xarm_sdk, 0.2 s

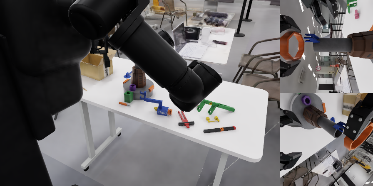R 492 -70 215, 73 39 -56, 68 -49 55, 68. L 495 54 303, 80 -60 -6, 60 80 2, 71. Camera -345 -555 631, 70 48 -52, 56 -83 -1
right.set_servo_cartesian([491.8, -69.9, 214.6, 135.5, -38.5, 85.4])
right.set_gripper_position(540)
left.set_servo_cartesian([495.1, 53.9, 303.4, 162.9, 86.3, 126.2])
left.set_gripper_position(567)

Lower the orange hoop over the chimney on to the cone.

right.set_servo_cartesian([491.7, -69.6, 214.4, 135.5, -38.6, 85.4])
right.set_gripper_position(543)
left.set_servo_cartesian([495.7, 45.9, 296.0, 168.1, 88.4, 129.9])
left.set_gripper_position(234)
